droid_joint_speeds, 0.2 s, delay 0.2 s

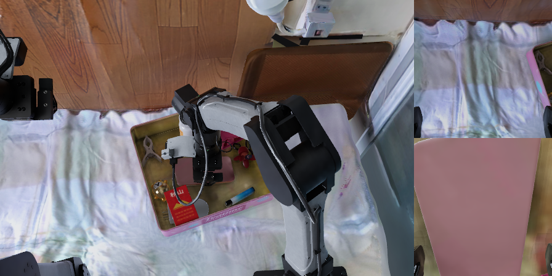R joints 32 112 73 -51 0 -57, 294 -45 29, 0 1 -100, 100 -1 0, 97. L joints 13 77 99 -84 5 12, 275 278 325, 48 2 -88, 1 -100 -2, 98. Camera -116 -23 823, 53 -3 -85, -5 -100 0

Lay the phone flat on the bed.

[0.00, 0.02, 0.02, 0.00, 0.00, 0.00, 0.00, 0.00, 0.00, 0.00, 0.00, 0.00, 0.00, 0.00]
